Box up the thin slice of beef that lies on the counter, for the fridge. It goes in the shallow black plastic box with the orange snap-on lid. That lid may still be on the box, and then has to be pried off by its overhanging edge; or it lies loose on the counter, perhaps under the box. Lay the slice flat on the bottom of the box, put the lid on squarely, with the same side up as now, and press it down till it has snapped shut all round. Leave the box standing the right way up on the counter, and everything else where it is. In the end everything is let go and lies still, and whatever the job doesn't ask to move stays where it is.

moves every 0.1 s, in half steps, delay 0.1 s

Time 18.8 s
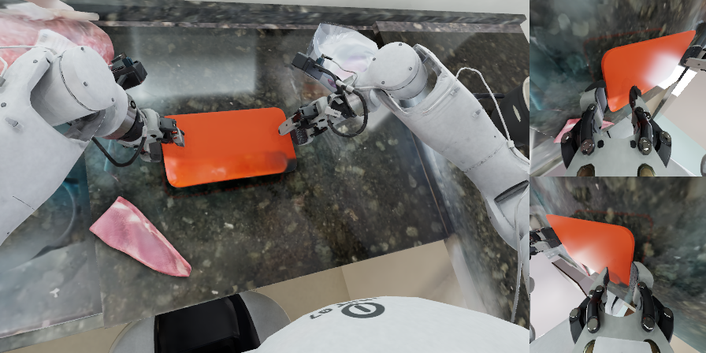C564 R564668335445582486580557521037e648606284 L509667322555582513580443519038e446611238

R526508504 L477506491
R525502491495500513508 L484500482503498488514
R517498479492502525509 L496494474505498477509
R514500473492502527515e533504471 L503496470507498471513e482512453
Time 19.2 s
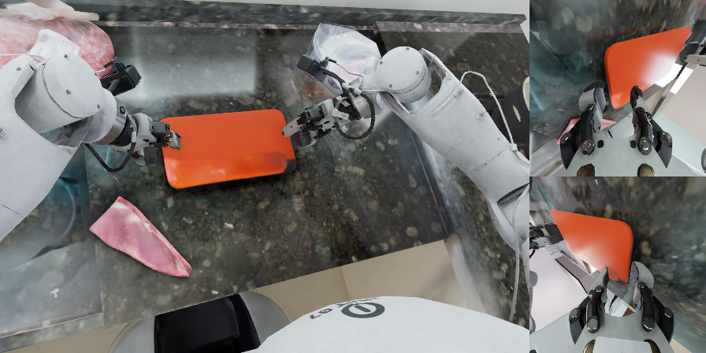C564 R566668334439578483575563521041e651606282 L508667320561578514577438517044e445611235

R515500471492502527511e531502472 L503498470507498471508
R513500470492502527516 L501498469504498472515
R513502470492502527511 L505496470504498472511
R503502478493500523509 L506498481505498479509
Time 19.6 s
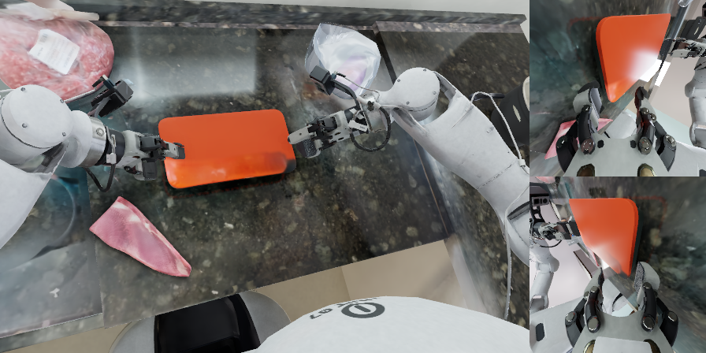C564 R567666329425563480560578517059e656607277 L509665314576563517561422514060e442614226

R497504485494500517500 L510500490504498482500
R486502489496500509500 L516498500502498490500
R481502492 L520500504
R481496494 L520494504
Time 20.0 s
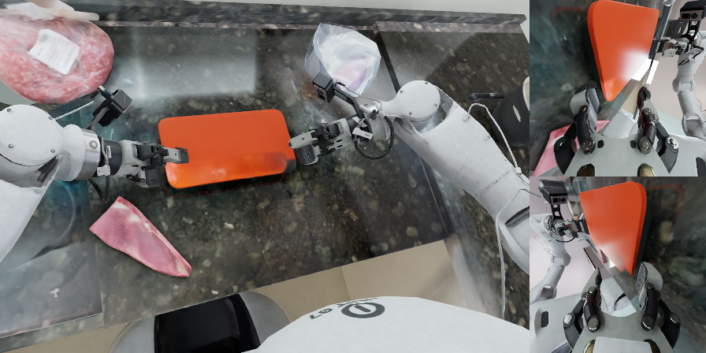C564 R566666326419554478552584514065e657609275 L512664312581555519553416513066e443616223

R483492494 L518492504
R485492495 L516490504
R485490495 L518488504
R481488494 L524486503
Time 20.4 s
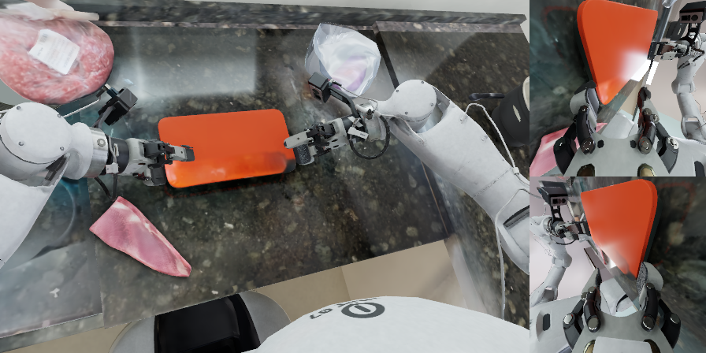C564 R563665325419554479553584513067e656609275 L513664313581556520554417514067e443617224

R477484493 L528484504
R479486491 L528484502
R481486492 L527484500503504495500
R484488490 L527484498503504495500
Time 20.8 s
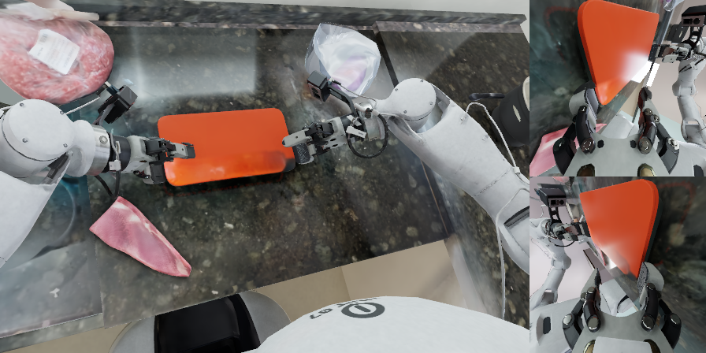C564 R563665326420556480554583513069e656609275 L513664314579557520555418515069e444617224

R484488490 L527484498503504495500
R484488490 L528486496503504495500
R484488490 L526486496501504494500
R482488490 L526486496501506494500
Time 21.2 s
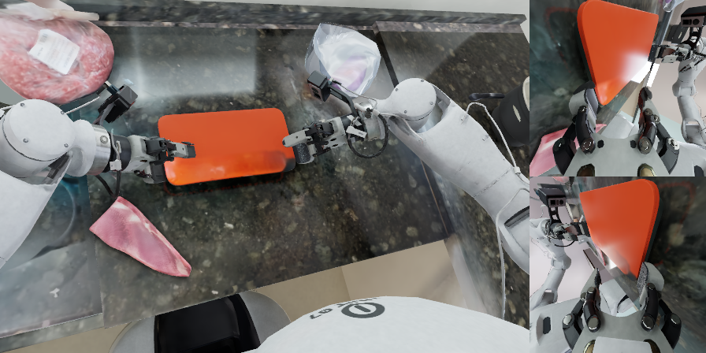C564 R563665326420556480554583513069e656609275 L513664314579557521555418515070e444617224

R482488490 L526486496501506494500
R482488490 L525486497503504495500
R482488490 L525486497503504495500
R482488490 L525486497503504495500
